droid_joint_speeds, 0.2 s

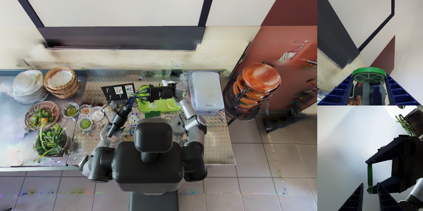R joints -64 -26 28 -52 -142 77 -49, 434 86 327, -12 99 10, -64 1 -77, 25. L joints -8 32 -19 -105 13 -36 21, 437 105 321, 64 -48 60, -75 -23 62, 53. Camera -162 -31 1309, 47 -2 -88, -1 -100 2

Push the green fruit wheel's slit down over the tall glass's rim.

[0.04, -0.20, -0.07, 0.13, -0.06, 0.31, -0.06, 0.75, 0.07, 0.27, 0.10, -0.18, 0.01, 0.24, -0.07, 0.59]
